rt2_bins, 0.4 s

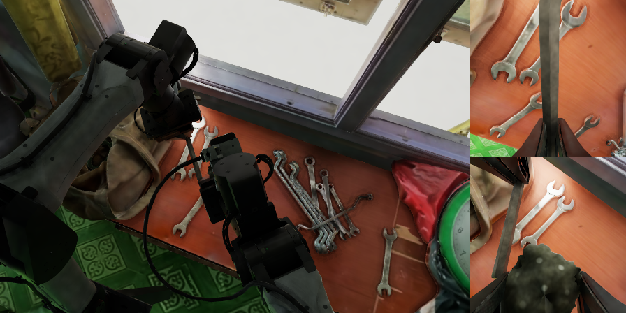R 308 65 184, 50 51 -71, 69 -73 -4, 47. L 373 169 158, 7 -16 -98, 62 -76 17, 10. Camera 147 -20 767, 33 12 -94, 34 -94 0

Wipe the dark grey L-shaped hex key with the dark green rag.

0 160 112 102 117 140 105 246 125 135 131 127 126 127 255
